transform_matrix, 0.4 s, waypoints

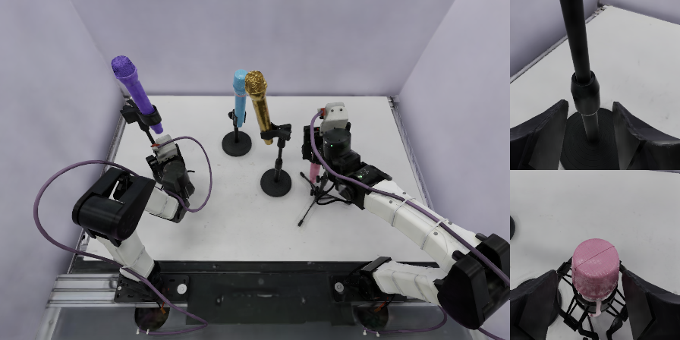R 365 -171 230, 94 5 -34, 7 -100 5, 66. L 389 320 122, 82 57 -3, 57 -82 -3, 46. Camera -112 11 858, 52 0 -86, 0 -100 0
right matrix: 0.341 0.071 0.937 0.365 0.071 -0.996 0.050 -0.171 0.937 0.049 -0.345 0.230; gripper: 0.066
left matrix: 0.043 0.568 0.822 0.389 -0.008 -0.822 0.569 0.320 0.999 -0.031 -0.031 0.122; gripper: 0.046

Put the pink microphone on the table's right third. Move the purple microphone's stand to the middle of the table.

right matrix: 0.335 0.065 0.940 0.371 0.056 -0.997 0.049 -0.174 0.940 0.037 -0.338 0.229; gripper: 0.065
left matrix: 0.019 0.570 0.821 0.395 0.002 -0.821 0.570 0.325 1.000 -0.010 -0.017 0.123; gripper: 0.045
